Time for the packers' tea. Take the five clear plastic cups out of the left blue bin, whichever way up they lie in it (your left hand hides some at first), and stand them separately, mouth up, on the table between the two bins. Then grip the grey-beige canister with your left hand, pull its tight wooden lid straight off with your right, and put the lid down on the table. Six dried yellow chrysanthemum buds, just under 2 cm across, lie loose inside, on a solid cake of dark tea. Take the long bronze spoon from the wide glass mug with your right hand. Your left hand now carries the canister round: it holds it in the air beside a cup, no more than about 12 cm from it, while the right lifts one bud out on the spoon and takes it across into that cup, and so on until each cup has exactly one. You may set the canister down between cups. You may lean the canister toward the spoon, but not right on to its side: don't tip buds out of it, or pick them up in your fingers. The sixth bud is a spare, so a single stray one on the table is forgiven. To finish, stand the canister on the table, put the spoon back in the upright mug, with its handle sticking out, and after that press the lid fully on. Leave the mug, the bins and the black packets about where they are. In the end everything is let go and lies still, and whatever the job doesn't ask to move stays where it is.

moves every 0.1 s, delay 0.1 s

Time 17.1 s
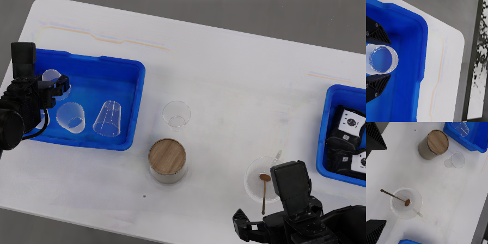C569 R537726297487587548596500527105e604694223 L415769383501577564600500499049e401697264

L500501500500500500493
L500501499500500500493
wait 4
R498501505500502505500 L500490499
R495502509501504510500 L500479500
R493503516502506518500e502503480 L501460502501500499490
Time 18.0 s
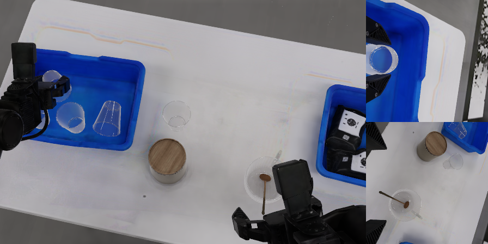C569 R536726298483586548597504526105e603694222 L415768382501577563600500499049e401697264

R490505520502508524500e499507475 L504448502501500498490
R496506522502510524500 L517452496500501490490
R492507521501509525500 L529462490499502484504
R491507521501509525494 L540476481498502478500
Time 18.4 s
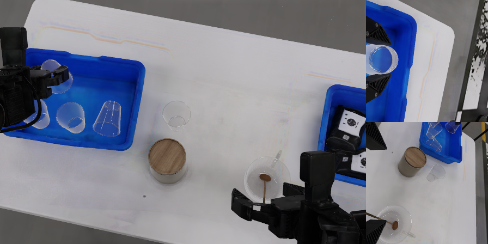C569 R531728306461576553592535517105e602698213 L421751380510577563599489498049e398696263

R491507522501510525494 L551484477497502472490
R491507521501509525494 L553490474496502471490
R491507521502509526500 L551489475496502471504
R492507522502509526500 L552488475496503471500
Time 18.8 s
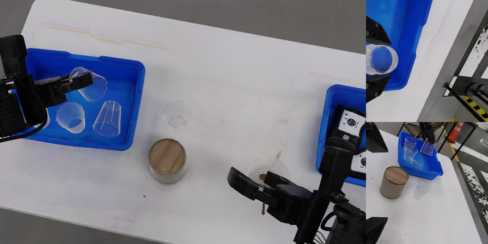C569 R526729315443557560575566508098e594706205 L442745371541569559588452496049e401701257

R491508521501509525500 L552489475496503471490
R491508522501509525500 L552489474495502471490e524521483
R490507522501509526500 L551491474495502471504e526520482
R490508522501509526495 L552489475495502470500
